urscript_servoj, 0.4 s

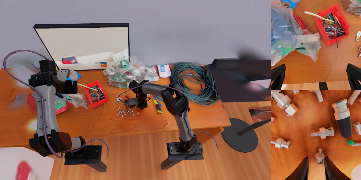R joints 40 124 86 -55 0 -55, 297 -60 17, -3 -3 -100, 100 9 -3, 23. L joints 14 75 89 -79 6 12, 272 359 297, 44 0 -90, 0 -100 0, 90. Camera -199 16 977, 56 -3 -83, -4 -100 1
servoj([0.7023, 2.1565, 1.5036, -0.9540, 0.0060, -0.9606]) # right
rq_move(190) # right
servoj([0.2411, 1.3010, 1.5618, -1.3854, 0.1057, 0.2125]) # left
rq_move(0) # left

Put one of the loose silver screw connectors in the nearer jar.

servoj([0.7050, 2.1665, 1.4855, -0.9000, 0.0062, -0.9399]) # right
